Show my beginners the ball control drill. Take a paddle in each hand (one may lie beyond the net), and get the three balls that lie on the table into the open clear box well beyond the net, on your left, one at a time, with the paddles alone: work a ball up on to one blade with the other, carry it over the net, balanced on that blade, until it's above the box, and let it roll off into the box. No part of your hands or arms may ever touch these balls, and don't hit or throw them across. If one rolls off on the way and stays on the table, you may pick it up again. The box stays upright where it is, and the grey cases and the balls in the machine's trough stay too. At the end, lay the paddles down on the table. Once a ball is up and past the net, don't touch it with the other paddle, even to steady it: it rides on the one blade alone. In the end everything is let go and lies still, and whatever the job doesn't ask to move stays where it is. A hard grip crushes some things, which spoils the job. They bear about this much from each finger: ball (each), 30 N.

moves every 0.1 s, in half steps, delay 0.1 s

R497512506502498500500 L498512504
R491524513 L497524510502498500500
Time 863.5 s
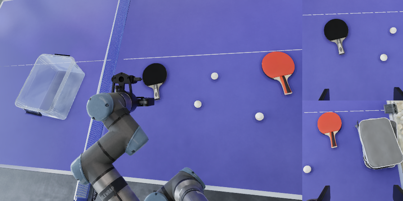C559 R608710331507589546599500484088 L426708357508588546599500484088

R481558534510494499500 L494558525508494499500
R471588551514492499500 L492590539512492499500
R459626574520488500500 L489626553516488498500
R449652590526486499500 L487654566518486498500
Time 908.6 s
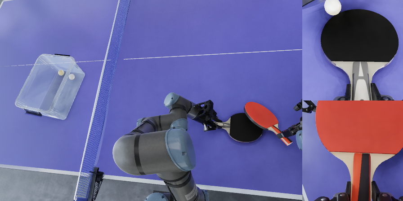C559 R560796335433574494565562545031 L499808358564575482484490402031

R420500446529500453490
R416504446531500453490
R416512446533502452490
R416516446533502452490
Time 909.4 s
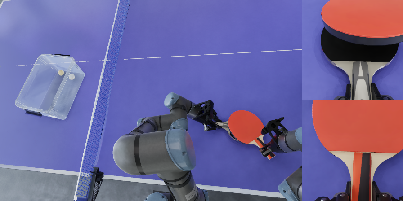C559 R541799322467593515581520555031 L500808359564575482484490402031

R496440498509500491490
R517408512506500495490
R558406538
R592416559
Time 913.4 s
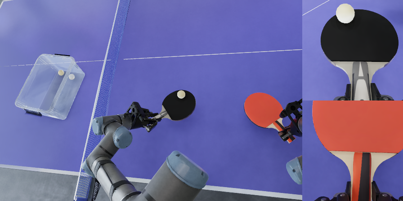C559 R562783335473594520582512556031 L423770364561570536552497415031

L313436523500444500490
L316442525500444500490
L316450527500444500490
L316456529500444502490
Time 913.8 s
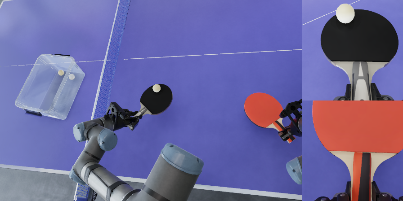C559 R562783335473594520582512556031 L403763367553571547569497427031

L316464533500442502490
L319470534500442500490
L319478538500442500490
L321484542500442500490
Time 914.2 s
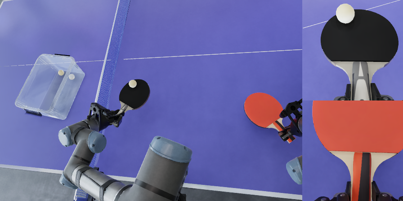C559 R562783335473594520582512556031 L382758371540571558584498446031

L324492546500442500490
L324496548500442500490
L326500552500442500490
L327502554500442500490
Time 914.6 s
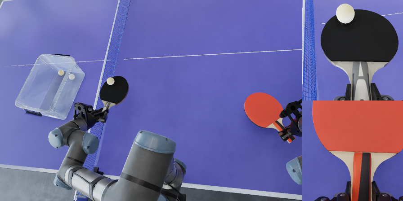C559 R562783335473594520582512556031 L360757376524571566595498468031

L327504558500442500490
L327506562500442500490
L330506565502442500490
L330506569502442500490
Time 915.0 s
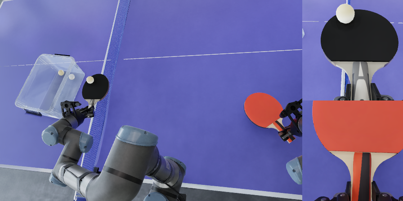C559 R562783335473594520582512556031 L339757383508571570600497491031

L331506573502442502490
L329506578502442502490
L329508582502442504490
L328508584502442504490
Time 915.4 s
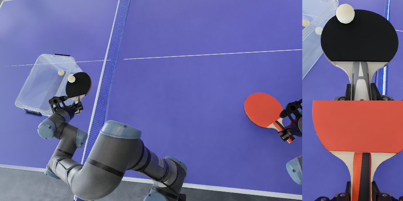C559 R562783335473594520582512556031 L319758391490571570599498516031

L332510585502444504490
L336510585503446506490
L351510579503450506490
L365510574502454504490
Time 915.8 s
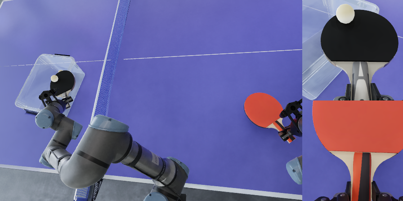C559 R562783335473594520582512556031 L298759401473570566592499538031

L388508564502462502490
L405506556502468500490
L430502541502476498490
L447500531502482498490
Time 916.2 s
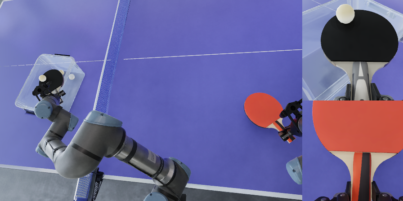C559 R562783335473594520582512556031 L284760409462570561585500553031

L468492521491490491490
L482484516482494484490
L487474513465496473490
L489466515452498465490
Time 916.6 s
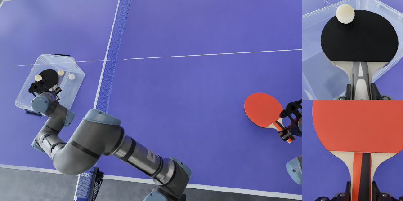C559 R562783335473594520582512556031 L279759411461572557581499558031

L488460519444498459490
L488456521437500456490
L490460521442500462490
L492464521448502465490
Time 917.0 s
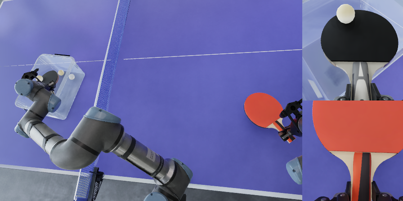C559 R562783335473594520582512556031 L277755414473588539581498559031

L495476515463502476490
L499486508476500484490
L500494504487500491490
L500500502494500497490
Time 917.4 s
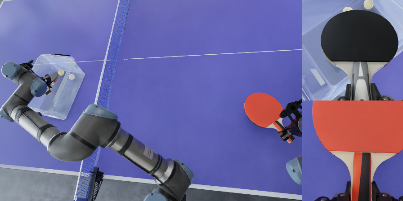C559 R562783335473594520582512556031 L276751416484596523581499559031

hold
hold
hold
hold
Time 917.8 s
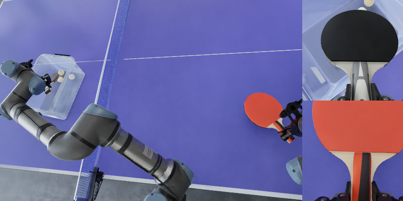C559 R562783335473594520582512556031 L276751416485597521581499559031

hold
hold
hold
hold
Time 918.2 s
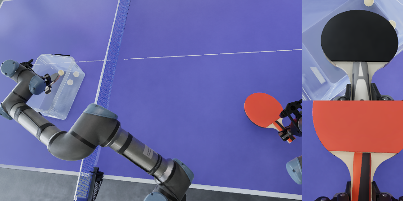C559 R562783335473594520582512556031 L276751416485597521581499559031

hold
hold
hold
hold
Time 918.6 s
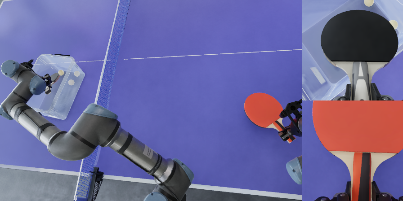C559 R562783335473594520582512556031 L276751416485597521581499559031

hold
L500496500
L502496500
hold
hold
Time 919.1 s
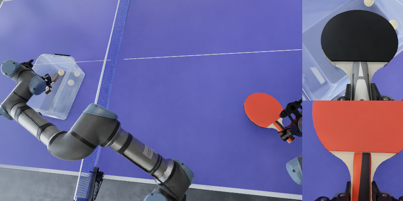C559 R562783335473594520582512556031 L276751416485597521581499559031

hold
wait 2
L504502496506500503490
L507502489513500507490
L517502472528504517490
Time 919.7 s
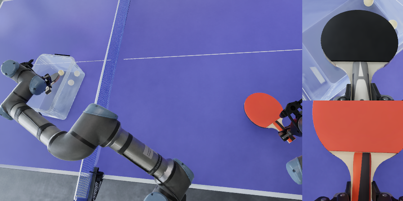C559 R562783335473594520582512556031 L276751416485596522581499559031

L526504455543508526490
L541506430555524531490
L553508408562540532490
L562510395555562525490
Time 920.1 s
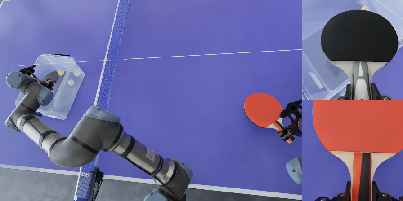C559 R562783335473594520582512556031 L279752411478590537583497556031

L565510389546580517490
L562510395535592513490
L559512404527600507490
L554530416522602504490
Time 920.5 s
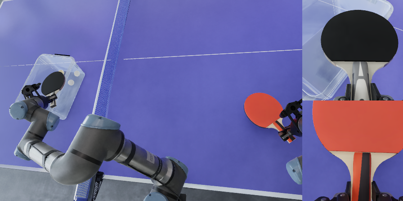C559 R562783335473594520582512556031 L286753399487579560596495527031

L553548426520604502490
R502510500 L547594443516594502490
R502522500500500496490 L538634456514582503490
R502552500497500492490 L527672471512560501490
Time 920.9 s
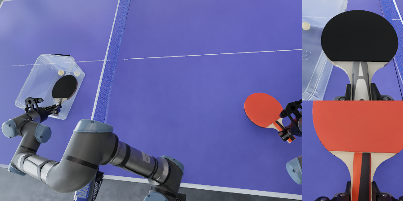C559 R562783335473594520582512556031 L293759390513574565599496484031

R504582500497500486490 L516698482508538501490
R502606498496500482490 L509702491506522499490
R502622498496500480490 L506702495502512500490
R502622498496500482490 L504682498
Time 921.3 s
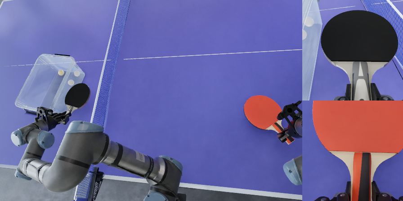C559 R563791336477596519582509556031 L295781387526572564594498465031

R502618498496500484490 L502666498
R502602498497500488490 L502638498
R502588498497500490490 L502618498
R502568496497500494490 L502588498
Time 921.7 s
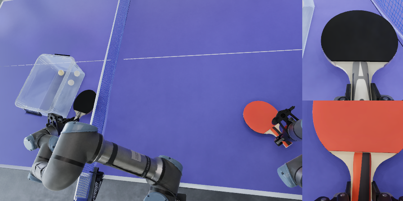C559 R563805336484597517583504556031 L296801387527572564593498463031

R500552496 L500566498
R500534498 L500544498
R500520498 L500528500
R500512498 L500518500
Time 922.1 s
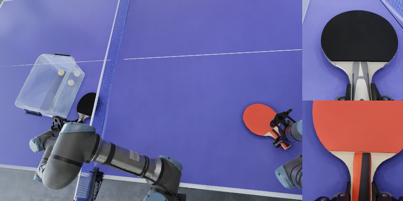C559 R563812335485597517583503556031 L296809387527572564593498463031

R500506498 L500512500
R500504498 L500508500
L500506498
L500506498
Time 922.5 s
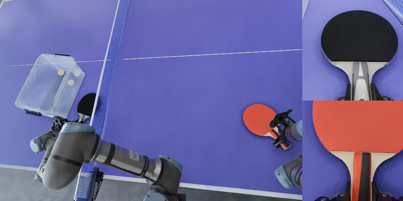C559 R563812336485597517583503556031 L296810387527572564593498463031

L500504498
hold
hold
hold
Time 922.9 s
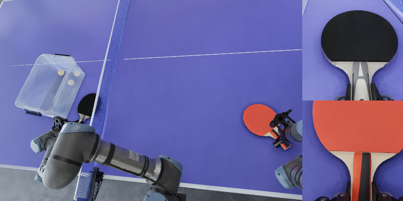C559 R563812336485597517583503556031 L296811387527572564593498463031

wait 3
R500502498500500500529 L500498500500500500530
R500502498500500500529 L500498502500500500530
R500502498500500500529 L500498502500500500530
R500502498500500500529 L500500502500500500530
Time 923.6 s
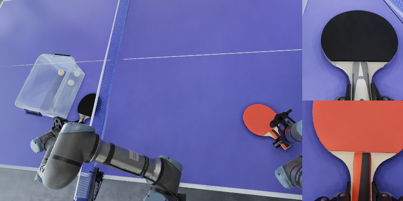C559 R563812335485597517583503556035 L296811386527572564593498463033

R500502498500500500522 L500500502500500500525
R500502498500500500508 L500500502500500500508
hold
hold
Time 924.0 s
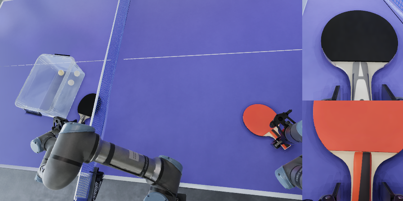C559 R563813335485597517583503556060 L296811387527572564593498463061

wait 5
R504486498 L498488496
R506474495 L497474492
R514440482 L492440477
R519410472 L486408463
R528388459 L481386450
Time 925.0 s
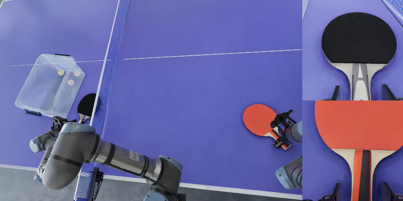C559 R564810334486598517583503556061 L296808386528572564593497463061

R535376448 L478374438
R533390450 L478388442
R530408457 L481406450
R521438470 L488436465
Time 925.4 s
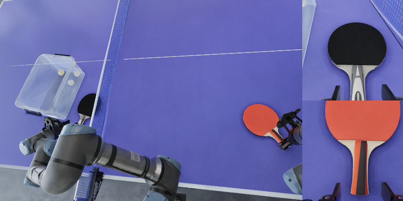C559 R567797329486598517583503556061 L293795380528572564593497463061

R512462481 L492460477
R507478489 L497478486
R504488496 L497488492
R502492498 L498492496
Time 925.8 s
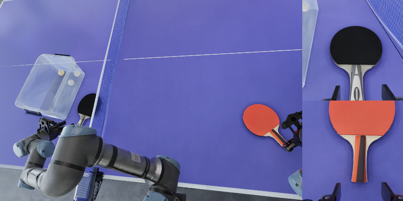C559 R569791326486598517583503556061 L292789377528572564593497463061

R500494500 L498494496
L498496498
hold
hold
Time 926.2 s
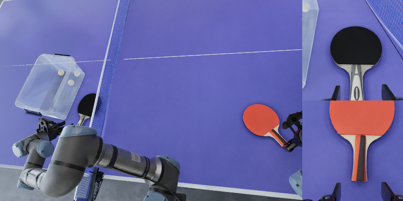C559 R569790326485597517583503556061 L292788376527572564593498463061

hold
hold
hold
hold
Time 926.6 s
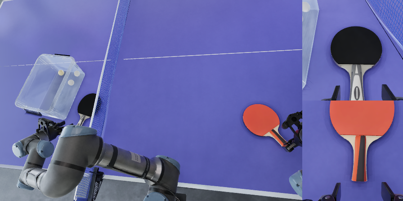C559 R569790326485597517583503556061 L292788376527572564593498463061

hold
hold
hold
hold
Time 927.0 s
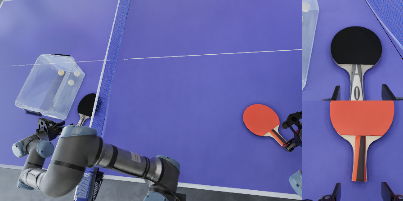C559 R569790326485597517583503556061 L292788376527572564593498463061

hold
hold
hold
hold
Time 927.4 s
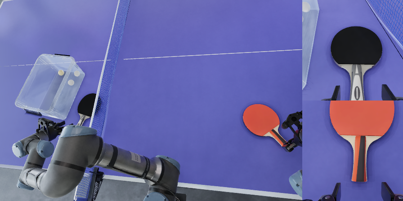C559 R569790326485597517583503556061 L292788376527572564593498463061

done
